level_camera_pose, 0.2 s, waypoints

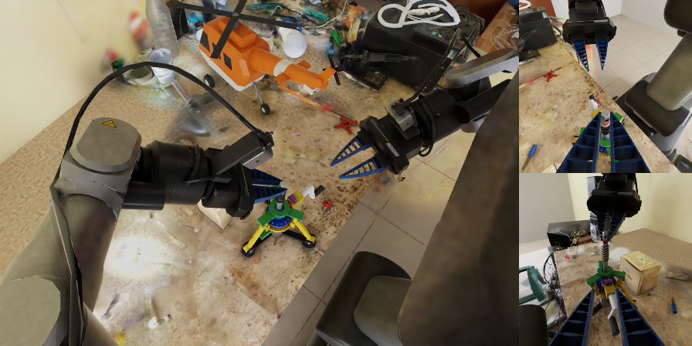R 156 532 302, -87 26 -42, -43 0 90, 26. L 33 504 248, 84 51 17, 23 -5 -97, 10. Camera 733, 0 88 48, 100 0 0
R539633325413526458457500590026 L508626312584551517523495403010

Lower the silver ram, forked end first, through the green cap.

R539633325413526458457499590027 L508629312585551517523495403000
